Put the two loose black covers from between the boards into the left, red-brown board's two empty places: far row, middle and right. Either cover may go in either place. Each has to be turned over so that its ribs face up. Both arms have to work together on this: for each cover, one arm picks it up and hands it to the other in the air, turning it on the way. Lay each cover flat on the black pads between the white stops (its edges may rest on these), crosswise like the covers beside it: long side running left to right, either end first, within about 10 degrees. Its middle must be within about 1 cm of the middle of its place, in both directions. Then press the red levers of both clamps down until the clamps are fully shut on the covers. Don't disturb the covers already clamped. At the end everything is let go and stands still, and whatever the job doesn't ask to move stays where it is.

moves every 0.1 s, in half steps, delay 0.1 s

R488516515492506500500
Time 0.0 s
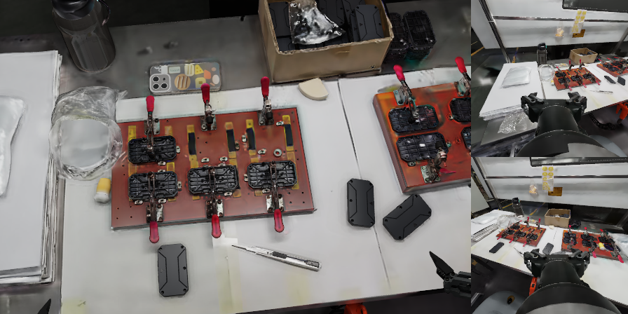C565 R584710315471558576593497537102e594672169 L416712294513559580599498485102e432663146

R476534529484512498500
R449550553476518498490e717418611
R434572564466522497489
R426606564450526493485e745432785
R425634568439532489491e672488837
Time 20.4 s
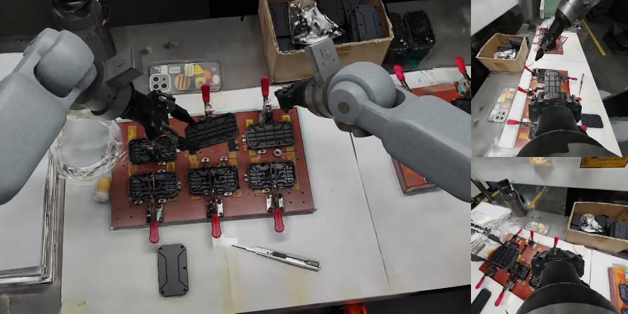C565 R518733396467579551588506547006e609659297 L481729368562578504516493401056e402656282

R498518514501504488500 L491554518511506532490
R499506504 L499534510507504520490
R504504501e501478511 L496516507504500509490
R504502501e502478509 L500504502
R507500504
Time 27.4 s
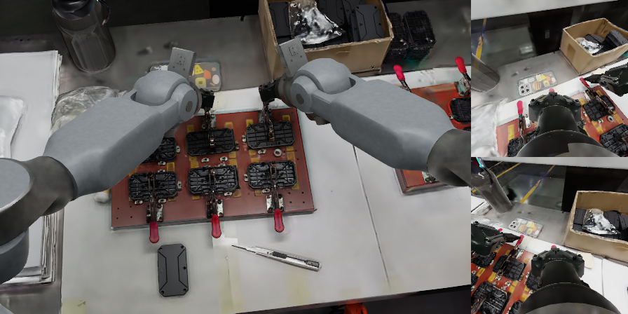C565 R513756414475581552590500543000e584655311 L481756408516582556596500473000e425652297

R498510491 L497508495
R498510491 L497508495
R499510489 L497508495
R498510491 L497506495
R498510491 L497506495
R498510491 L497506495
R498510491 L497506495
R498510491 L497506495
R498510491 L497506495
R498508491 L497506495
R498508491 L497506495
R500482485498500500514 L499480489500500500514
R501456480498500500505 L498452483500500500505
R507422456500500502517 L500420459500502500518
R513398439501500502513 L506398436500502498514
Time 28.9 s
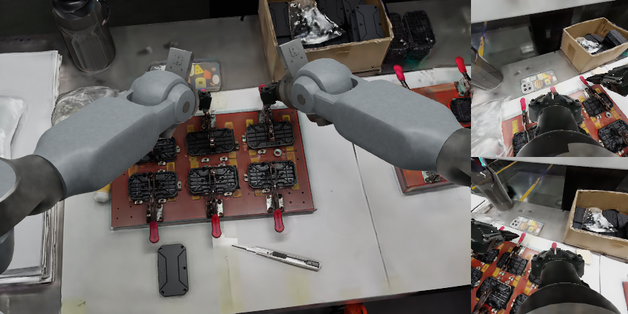C565 R515753409476583551590500543006e589652310 L478751405514582555596501474007e420648296

R518416420501498502537 L510420412501502496537
R516438413501496502530e584462470 L514444405501504496529
R519454408501498502540e577464466 L511460400500504498540
R525454411502498500531 L505456406502504499531
R523458411500498500540 L505456408501504496540
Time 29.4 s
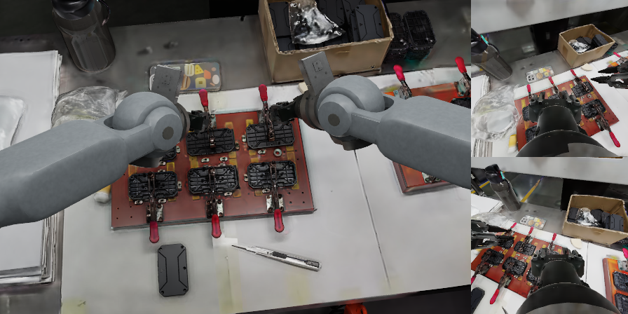C565 R522737389476582551591500543055e610644303 L476737383514582555597501474056e401641287

R521460417501498502531 L502458410500502498531e450474460
R513466441501498502528 L504464437502502499528e467476475
R510476461501500502516 L509474457502502499516
R502484484502500500508 L503488482500500498508
R500490498e504486501 L503492497
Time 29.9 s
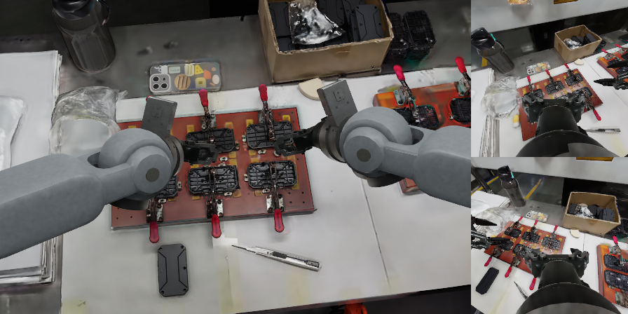C565 R526732374476583551590500543099e621641295 L476731367515582555596500473099e391637280

R497492503e499488504 L499494504
R497490505 L497494503
R495492505 L499494504
R497492505 L499494504
R497494505 L501496502
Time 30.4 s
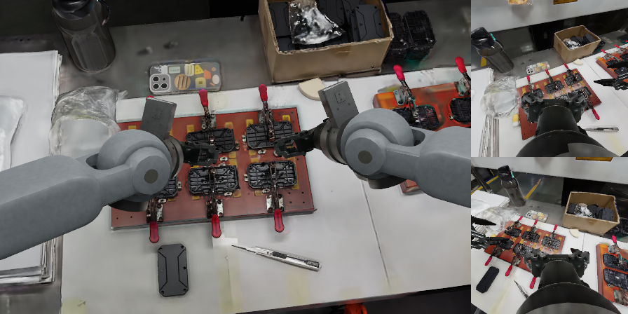C565 R527731373476583551590500543101e621639295 L476730367516582555596500473101e391637279

R497494503
R500496502
hold
hold
hold
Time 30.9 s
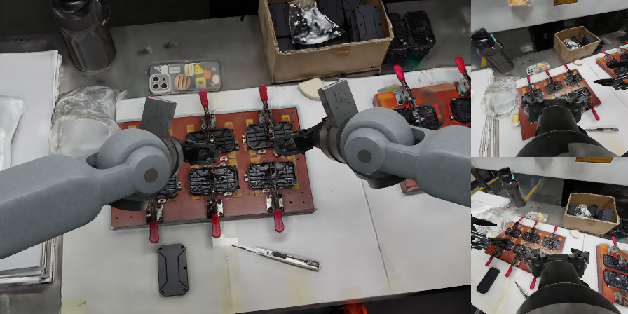C565 R526731373476582551590500543101e621639295 L476730367516582555596500473101e391637279

hold
hold
hold
hold
hold
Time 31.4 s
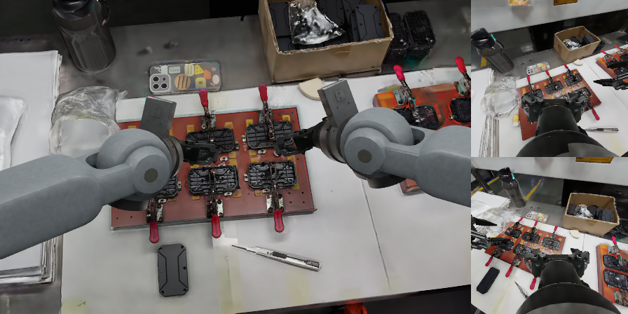C565 R526730373476582551590500543101e621639295 L476730367516582555596500473101e391637279

hold
hold
hold
hold
hold
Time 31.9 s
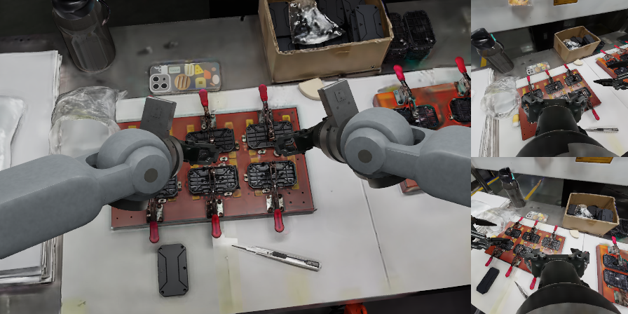C565 R526730373476582551590500543101e621639295 L476730367516582555596500473101e391637279

done
